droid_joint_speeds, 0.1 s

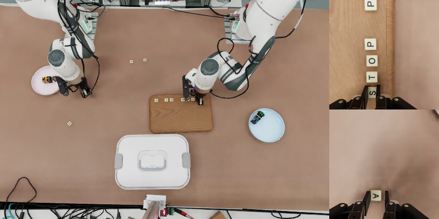R joints 28 15 -9 -151 9 166 75, 406 -404 16, 0 0 -100, -91 -42 0, 29. L joints -5 30 -27 -126 26 149 34, 449 213 32, 0 0 -100, -100 -4 0, 17. Camera 845 54 1082, -30 -2 -95, -2 100 -1

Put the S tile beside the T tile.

[0.00, -0.01, -0.01, 0.00, 0.00, -0.01, 0.00, 0.68, 0.00, 0.00, 0.00, 0.00, 0.00, 0.00, 0.00, 1.00]
